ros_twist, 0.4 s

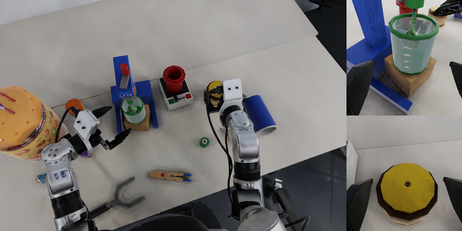R 375 -274 56, 90 -15 -41, -17 -99 -1, 77. L 366 38 98, 36 -90 -24, -93 -37 0, 80. Camera 90 -20 680, 37 -14 -92, -35 -94 0

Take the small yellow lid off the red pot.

right_twist: {linear: {x: 0.002, y: -0.002, z: 0.003}, angular: {x: -0.01, y: -0.02, z: 0.00}}
right_gripper: {position: 0.046}
left_twist: {linear: {x: 0.000, y: 0.000, z: 0.000}, angular: {x: 0.00, y: 0.00, z: 0.00}}
left_gripper: {position: 0.081}
